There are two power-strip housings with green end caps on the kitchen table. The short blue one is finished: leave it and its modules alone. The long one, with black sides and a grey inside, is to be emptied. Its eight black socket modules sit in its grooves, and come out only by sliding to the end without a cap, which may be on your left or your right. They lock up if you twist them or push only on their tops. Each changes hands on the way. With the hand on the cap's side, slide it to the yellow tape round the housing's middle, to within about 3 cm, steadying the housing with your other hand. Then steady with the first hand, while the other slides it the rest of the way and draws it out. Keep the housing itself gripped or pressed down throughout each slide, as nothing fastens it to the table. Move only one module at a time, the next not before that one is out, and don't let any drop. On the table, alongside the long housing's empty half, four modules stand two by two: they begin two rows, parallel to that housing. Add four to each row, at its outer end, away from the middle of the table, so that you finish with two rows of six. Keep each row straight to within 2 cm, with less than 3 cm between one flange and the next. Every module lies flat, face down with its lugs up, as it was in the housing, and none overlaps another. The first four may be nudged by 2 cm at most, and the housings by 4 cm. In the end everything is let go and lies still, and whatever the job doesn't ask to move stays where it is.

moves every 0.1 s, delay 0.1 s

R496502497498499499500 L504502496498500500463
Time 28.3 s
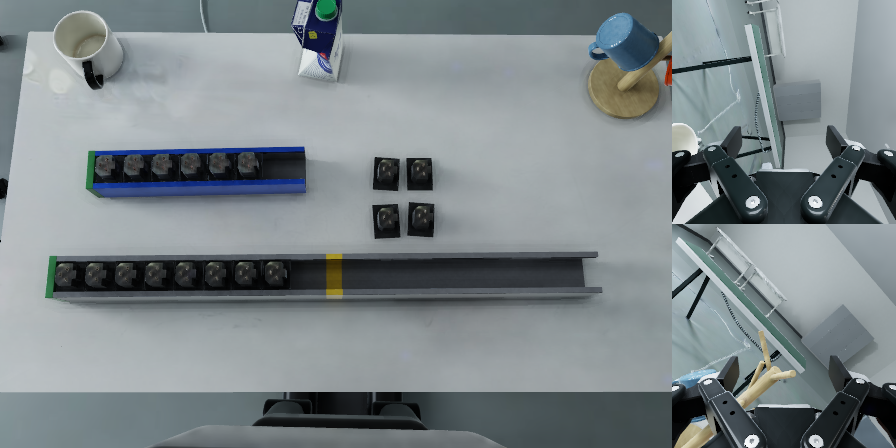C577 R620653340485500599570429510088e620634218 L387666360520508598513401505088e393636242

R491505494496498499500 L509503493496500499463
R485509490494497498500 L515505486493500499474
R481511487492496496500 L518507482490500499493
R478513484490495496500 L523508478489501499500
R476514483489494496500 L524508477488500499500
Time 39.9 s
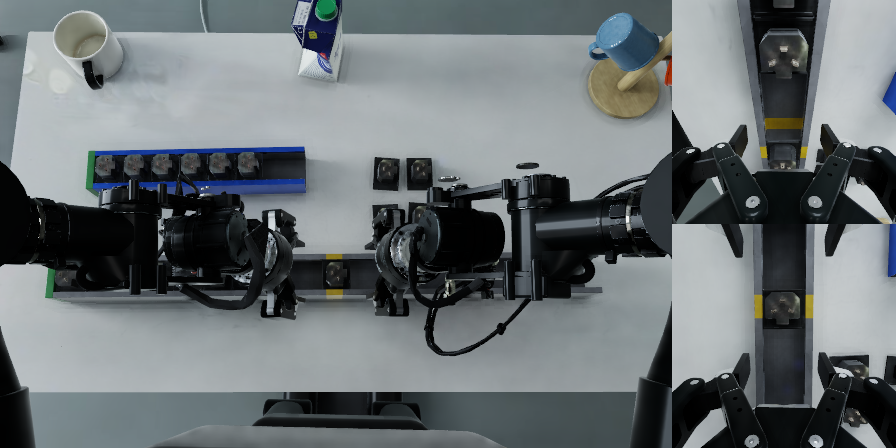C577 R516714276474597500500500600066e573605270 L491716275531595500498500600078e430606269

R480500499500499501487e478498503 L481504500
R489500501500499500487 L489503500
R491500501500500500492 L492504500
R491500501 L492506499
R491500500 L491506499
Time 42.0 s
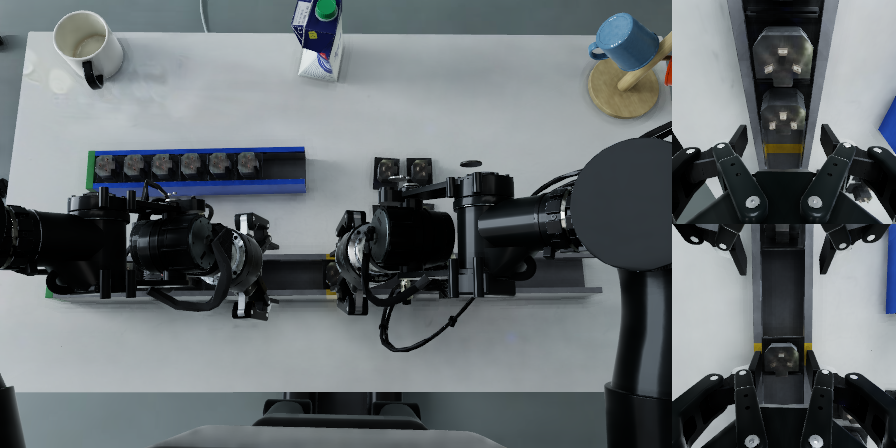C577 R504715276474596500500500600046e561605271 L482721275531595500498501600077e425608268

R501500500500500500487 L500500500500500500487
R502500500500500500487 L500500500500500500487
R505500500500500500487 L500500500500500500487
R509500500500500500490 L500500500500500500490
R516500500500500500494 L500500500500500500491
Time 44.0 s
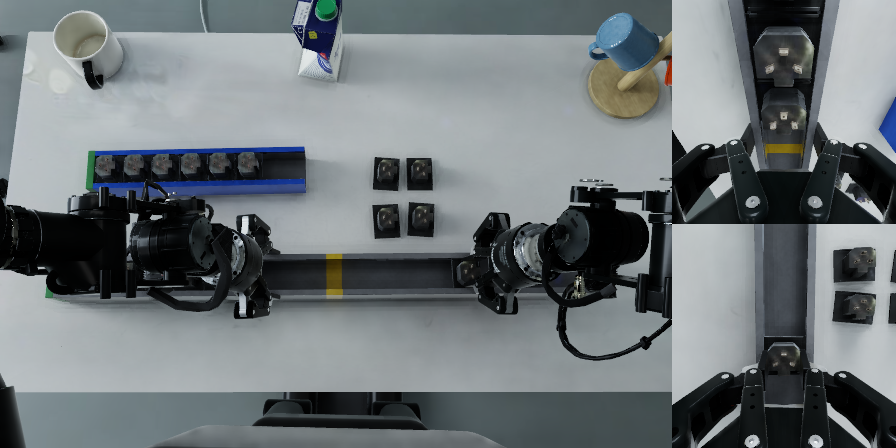C577 R554714276474596500499500600033e595597259 L482721275531595500498501600062e425608268

R536500500
R536499500
R536499500
R535500500
R535500501
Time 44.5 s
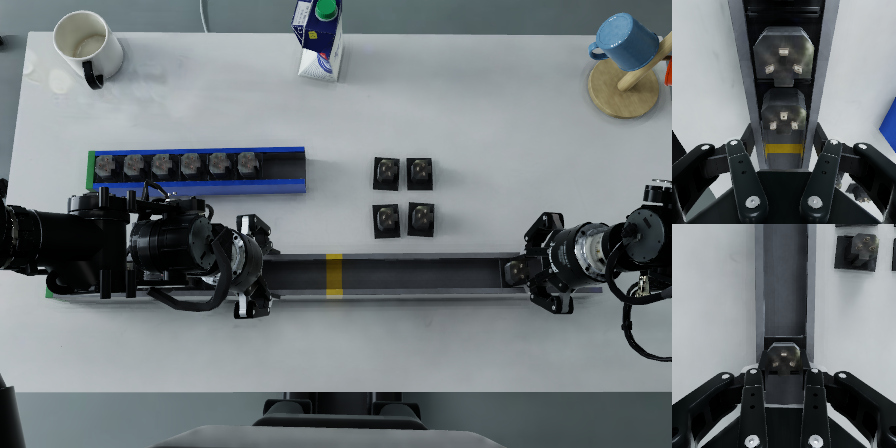C577 R572714276474596500499500600032e603596253 L482721275531595500498501600062e425608268

R536500500
R536500500
R536500500
R537501500
R537501500
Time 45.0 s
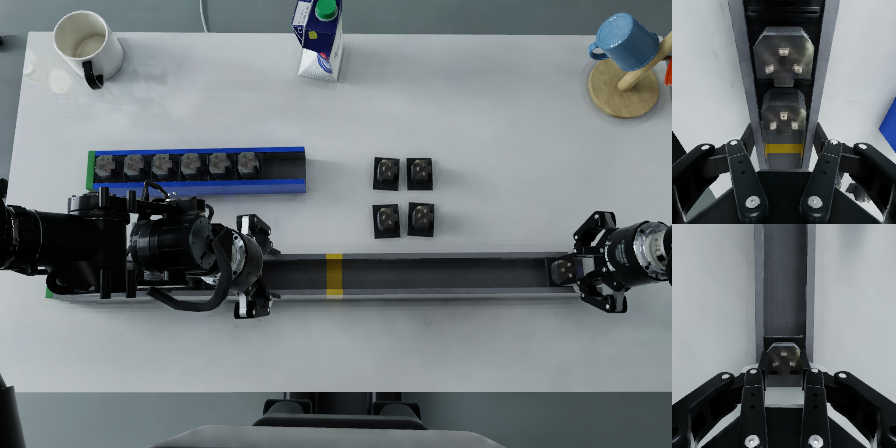C577 R589714276473596500499500600032e608597248 L482721275531595500498501600063e425608268

R537500499
R537500499
R532501499
R528501499
R521499502
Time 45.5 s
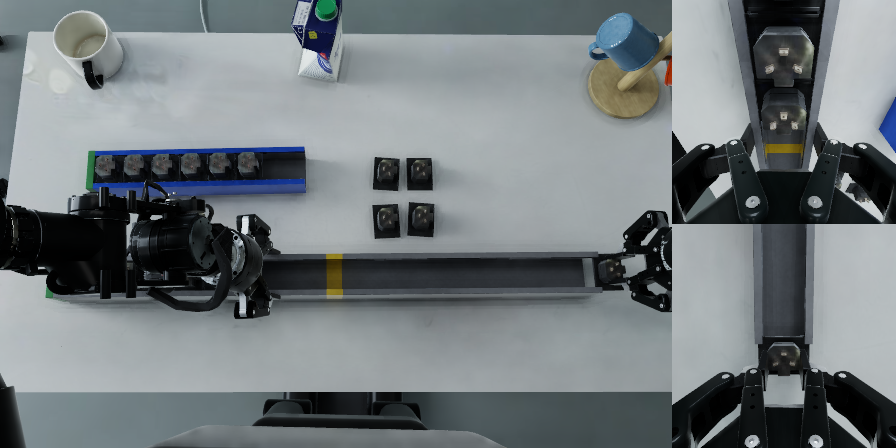C577 R606714277474596500499500600032e611600246 L482721275531595500498501600063e425608268

R518498505e494504509
R511497514e490505514
R508496520
R498496528
R491497532
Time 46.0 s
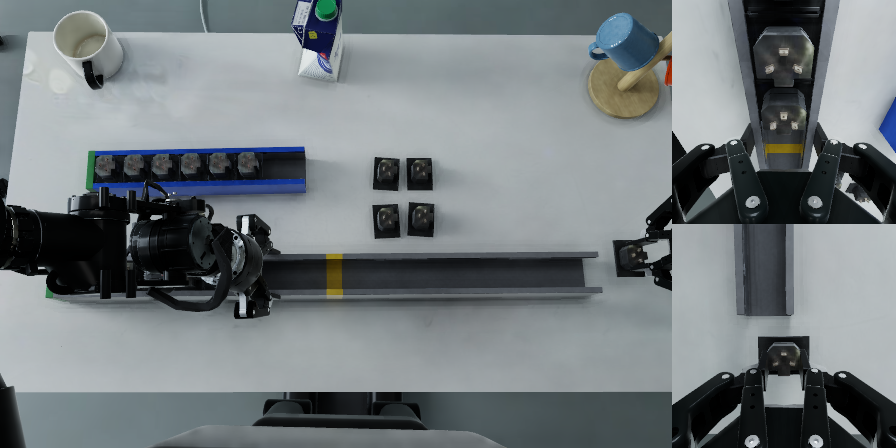C577 R613713283474596500500500600032e607603250 L482721275531595500498501600063e425608268

R483499531501499500500
R482501525500498498500
R476501524501499499500
R474501523
R472501522501499500500
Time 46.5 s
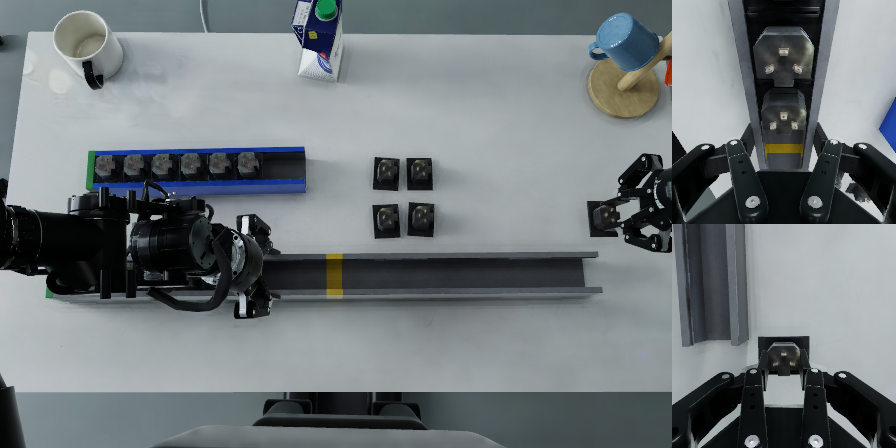C577 R603713298474596503501498600032e595606261 L482721275531595500498501600063e425608268

R472501520501498500500
R471502519502499500500
R470502519
R468502518502499500500
R467503517503499500500
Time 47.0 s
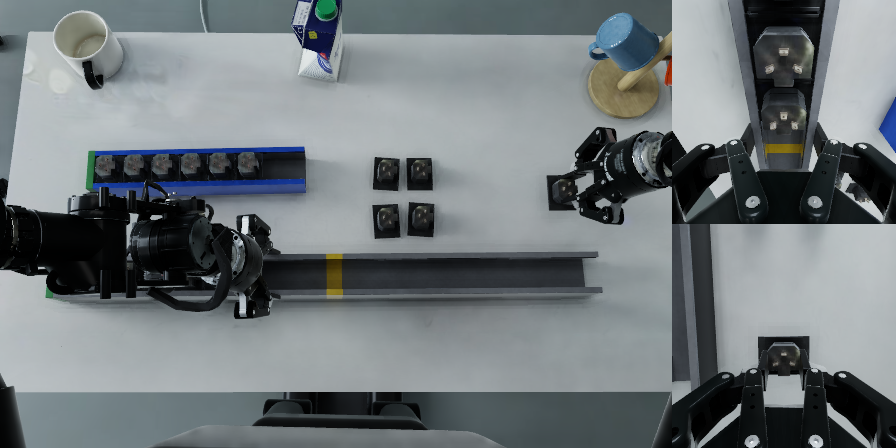C577 R589714308474596505501494600032e586607266 L482721275531595500498501600063e425608268

R466504515
R465504513501499500500
R465504512502499500500
R464505510e488502504
R464507508e488505503
